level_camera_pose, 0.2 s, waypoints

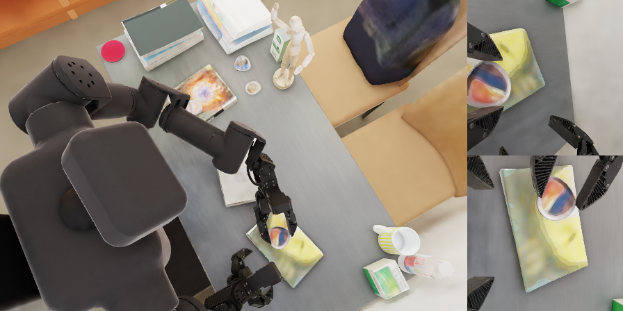R 85 1009 -105, 41 88 23, 50 0 -87, 108. L 138 986 -9, 25 57 -78, -95 -1 -32, 64. Camera 1057, 0 97 23, 100 0 0
R521752224541588523550500413108 L534747248525557422405499468064

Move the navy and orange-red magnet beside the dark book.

L530738253526557422405500468046
